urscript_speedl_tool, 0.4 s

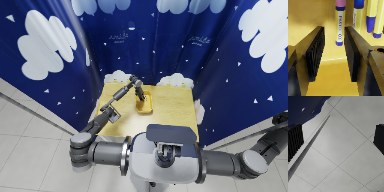R 594 747 370, -3 100 -2, 81 4 59, 74. L -6 1110 659, 26 97 -2, 9 0 100, 22. Camera 1154, 0 85 53, 100 0 0

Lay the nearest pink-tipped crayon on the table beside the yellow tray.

speedl(in_tool([0.000, 0.000, 0.000, 0.00, 0.00, 0.00]), a=5) # right
rq_move(3) # right
speedl(in_tool([0.002, -0.002, 0.010, 0.00, 0.00, 0.00]), a=5) # left
rq_move(174) # left
